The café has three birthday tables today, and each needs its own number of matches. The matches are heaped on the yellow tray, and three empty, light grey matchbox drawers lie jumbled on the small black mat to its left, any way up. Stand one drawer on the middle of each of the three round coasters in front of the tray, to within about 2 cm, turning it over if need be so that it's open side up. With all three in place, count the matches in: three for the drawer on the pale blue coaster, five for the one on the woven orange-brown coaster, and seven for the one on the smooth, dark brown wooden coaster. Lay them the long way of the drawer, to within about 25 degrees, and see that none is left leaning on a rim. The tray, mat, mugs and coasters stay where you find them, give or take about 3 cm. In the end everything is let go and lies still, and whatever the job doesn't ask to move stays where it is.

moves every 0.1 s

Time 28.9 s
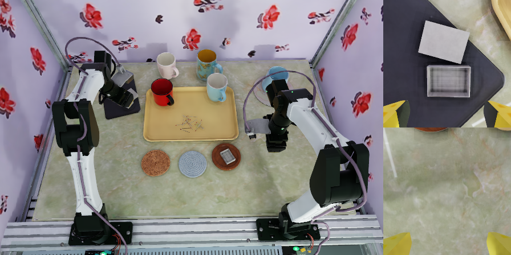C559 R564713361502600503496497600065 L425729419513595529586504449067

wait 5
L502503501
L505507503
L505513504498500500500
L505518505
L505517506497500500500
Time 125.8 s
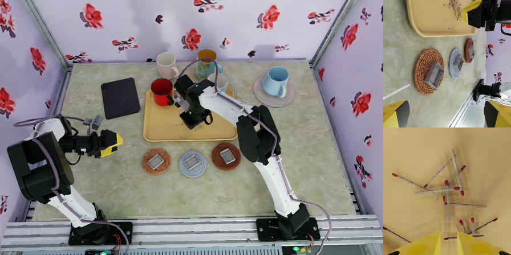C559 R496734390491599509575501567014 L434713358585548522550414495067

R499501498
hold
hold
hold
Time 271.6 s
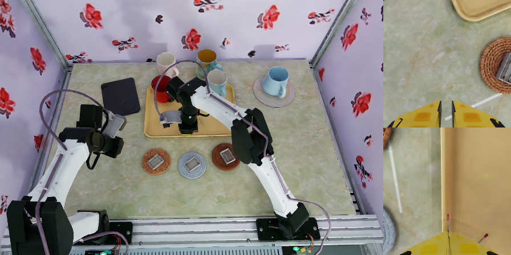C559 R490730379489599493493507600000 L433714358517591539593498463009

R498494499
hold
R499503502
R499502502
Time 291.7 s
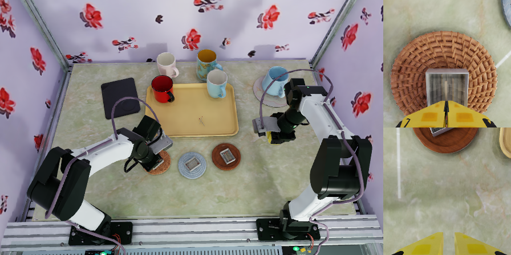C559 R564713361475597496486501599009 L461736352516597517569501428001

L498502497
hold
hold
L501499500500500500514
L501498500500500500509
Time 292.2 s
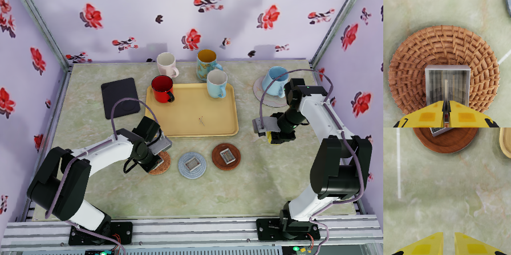C559 R564713361475597496486501599009 L461737351516597517569501428007

L503489503503500498506
L504479505507500496500
L513475513509495495500
L521473519510490494500
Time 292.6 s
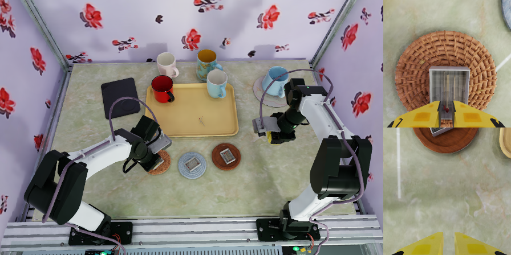C559 R564713361475597496486501599009 L462734352517597520571502430010

L529480527507482494500
L537483533506477494500
L539489537505473494500
L537492535504471495500
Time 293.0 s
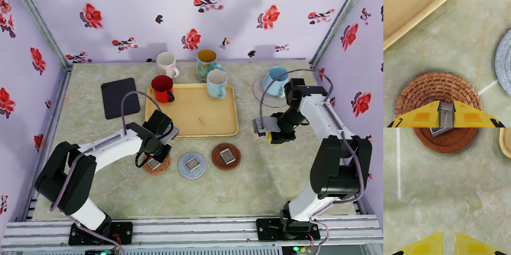C559 R564713361475597496486501599009 L471732360515595526584502445010

L536492535504470495500
L536491536504469495500
L535491535504469495500
L534492533503469495500
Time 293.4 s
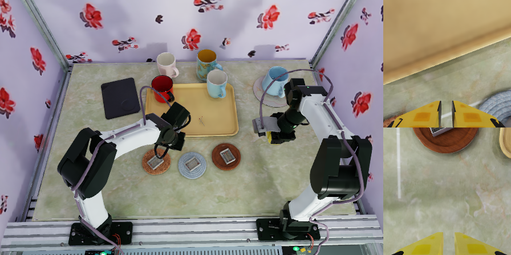C559 R564713361475597496486501599009 L482731372512594533596498471010

L532494529502469496500
L530495527501470497500
L529497525500470498500
L528497524499470499500
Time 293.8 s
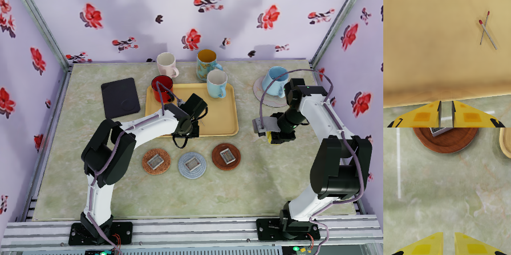C559 R564713361475597496486501599009 L492730381508593537600494495010

L527498523499470499506
L525499521499470500506
L513500510498478501500
L510501507498480502500
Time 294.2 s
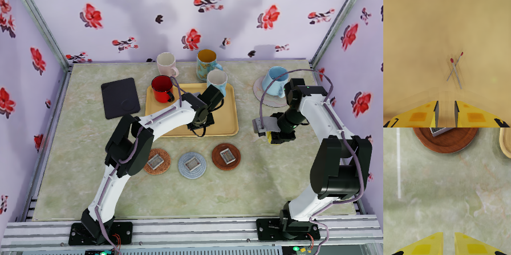C559 R564713361475597496486501599009 L503730391502592538597488523014

L508501505498481503500
L512501509499482503500
L509502503498486503500
L502507497497489505500
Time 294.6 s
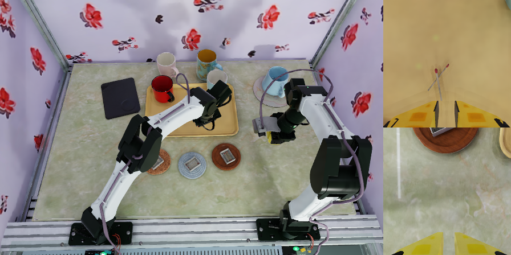C559 R564713361475597496486501599009 L508730396498592538591486538014

L499510495497492506500
L499511496497493506500
L500511496497495506500
L501510496498495506500
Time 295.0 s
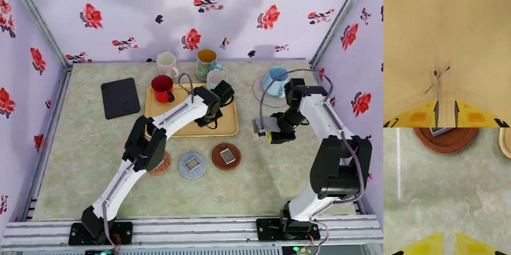C559 R564713361475597496486501599009 L509733397495593535589488545014

L501509496498496506500
L501509496498496506500
L500507495498497505500
L497505493498498505500
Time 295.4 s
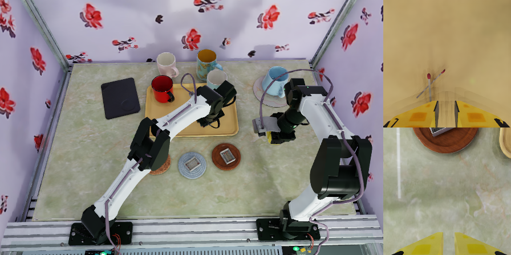C559 R564713361475597496486501599009 L510735398493594534587489548014

L496503492499499505500
L497502493499500505500
L498501494499500505500
L498501494499500505500
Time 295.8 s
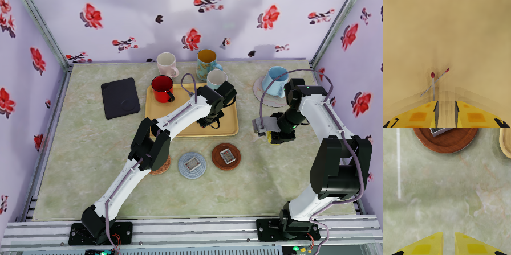C559 R564713361475597496486501599009 L509735397491594534587491549014

L498502495500500504500
L498503495500500503500
L497503497
L497502499
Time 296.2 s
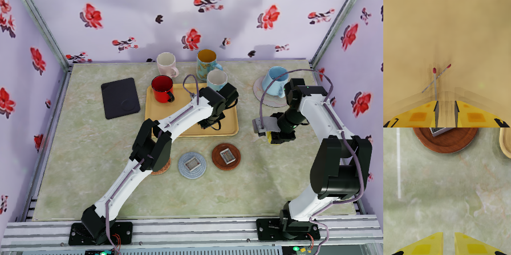C559 R564713361475597496486501599009 L509735396489593534587493548014

L498501500
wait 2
L498502500499498500500
L495505499499495499500
L495506499499495500500
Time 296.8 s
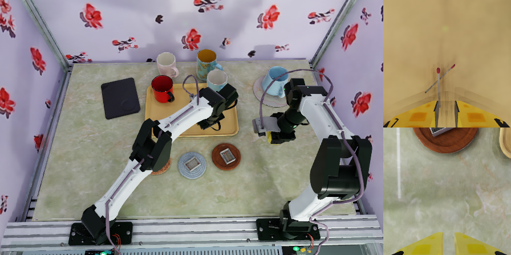C559 R564713361475597496486501599009 L509736396488594533587494550014

L496507499499497500500
L500505501499498499500
L499507501499499500500
L499510500
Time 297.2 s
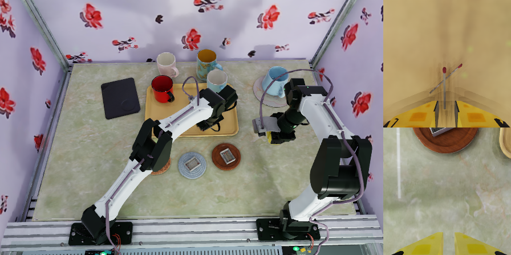C559 R564713361475597496486501599009 L508737395486594532585495552014

L499514500498500501500
L499513500
L501509502
L501506503
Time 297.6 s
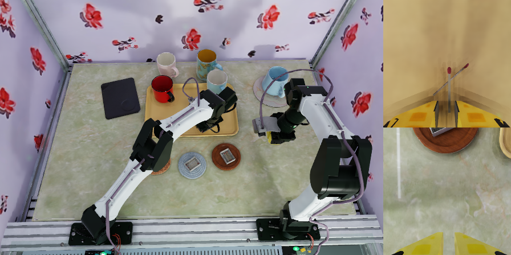C559 R564713361475597496486501599009 L507739394485594530585497552014

L501506503
L501506503
L502506502
L502506502500500499486
L502505502500500499486
L503504502
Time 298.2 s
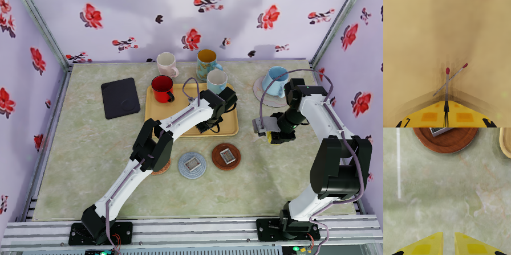C559 R564713361475597496486501599009 L507739394485594530585497552001

L503504501
L503496501500500498500
L503487501501500497500
L501479499502500497500
L498470498503500496500
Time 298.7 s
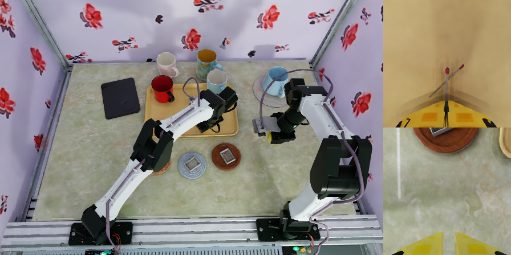C559 R564713361475597496486501599009 L508739395485594531585496552001

L494469494502500497500
L491469492501500498500
L492468492
L493467493501500497500
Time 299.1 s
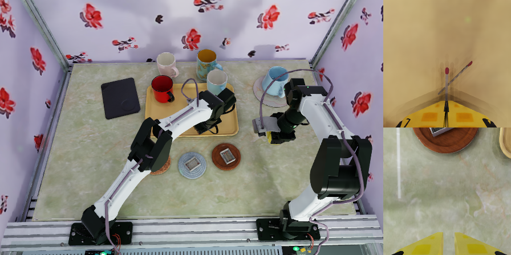C559 R564713361475597496486501599009 L505739392483594529585499552001

L493466494501500497500
L494466495502500497500
L493465494502500497500
L492464494502500497500
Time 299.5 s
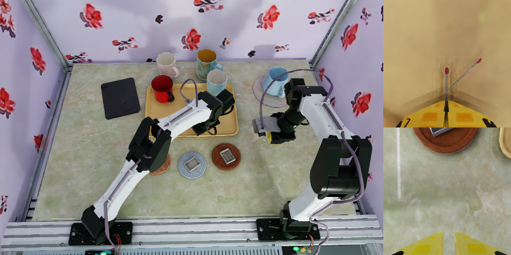C559 R564713361475597496486501599009 L504739391482594528585501552001

L495465496502500496500
L497465498503500496500
L499466499503500495500
L498467499503500496500
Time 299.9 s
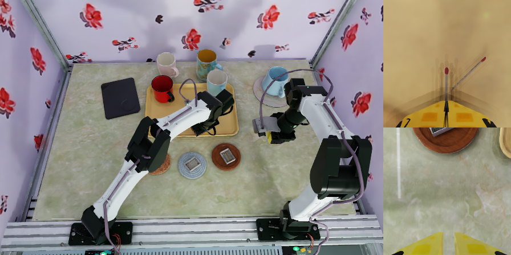C559 R564713361475597496486501599009 L503738390481594527585502552000

L499467499503500496500
L499467500503500495500
L499469500503500496500
L499475500502500497500
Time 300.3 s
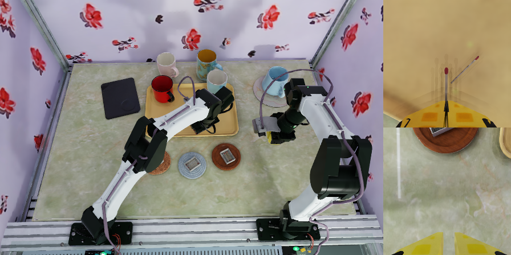C559 R564713361475597496486501599009 L503732390484594530585498552000

L499485500
L498495499
L499500500
hold
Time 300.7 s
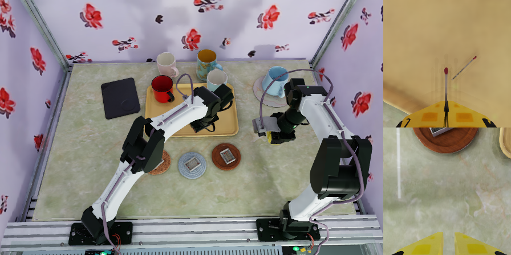C559 R564713361475597496486501599009 L502730390484594530585498552000

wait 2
L502500501
L496499496500506500500
L489499491499511500500
L482498485499518500500
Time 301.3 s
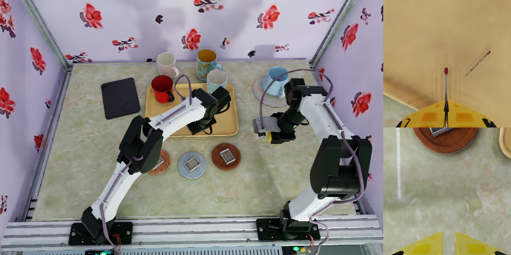C559 R564713361475597496486501599009 L498731386483595527588502548000

L482494487500522499500
L485493489501526497500
L487495490502528497500
L487499488501529498500
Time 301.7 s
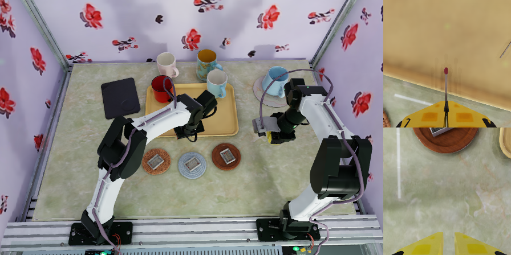C559 R564713361475597496486501599009 L489729379488596526596505527000

L486500488501529498500
L486500488501529498500
L486499487501529498500
L486498487501530499500
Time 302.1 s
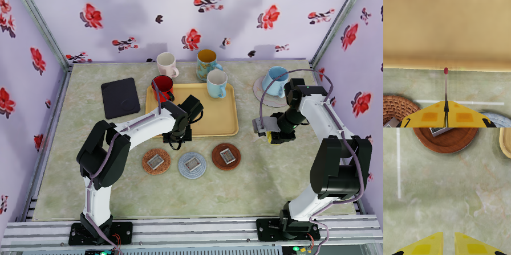C559 R564713361475597496486501599009 L481729372494597525600506502000

L486499486500530499500
L485500485500530499500
L484501484500530499500
L483501483500530499500
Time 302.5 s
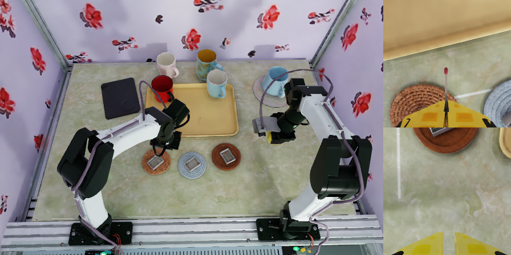C559 R564713361475597496486501599009 L474728366499597524597506479000

L484501483500530499500
L484501483499530499500
L484502482499530499500
L485503482499529499500
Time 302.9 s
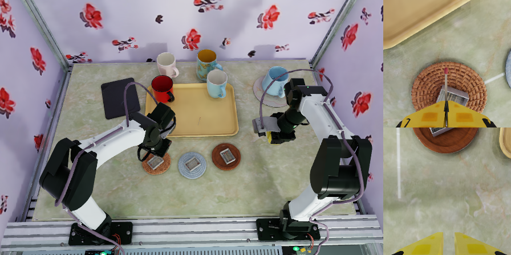C559 R564713361475597496486501599009 L465727359504598521587507452000

L486503483499527499500
L490503486499524499500
L494508488497518500500
L497513489495514500500
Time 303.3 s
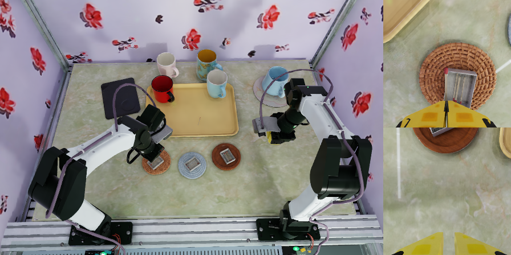C559 R564713361475597496486501599009 L461726356508598520576507436000

L498515490495510501500
L497516490494508501500
L497517490494506501500
L497519489493506502500
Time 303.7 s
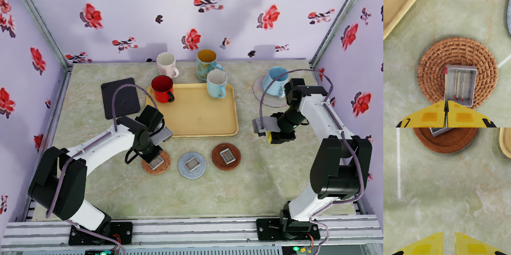C559 R564713361475597496486501599009 L460727355508598518572506431000

L497520489492505502500
L498519490493504502500
L498518490493503501500
L499516491494503501500
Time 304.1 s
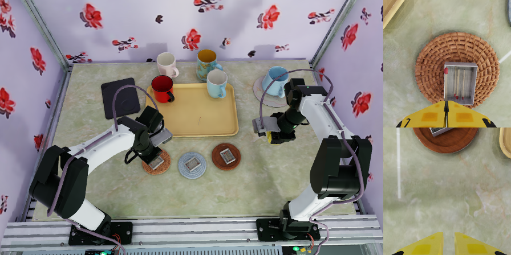C559 R564713361475597496486501599009 L460728355507599516570506429000

L499515492495502501500
L500515492495502501500
L500515492495502501500
L501512494496502500500
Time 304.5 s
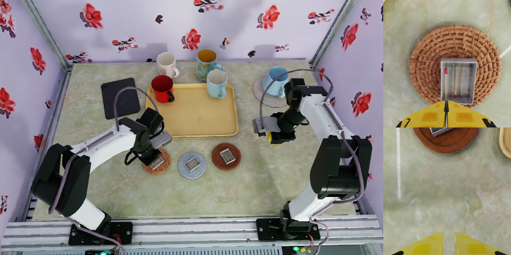C559 R564713361475597496486501599009 L459731353506599512570504428000

L502507497
L502502500
L502500502
L501500502
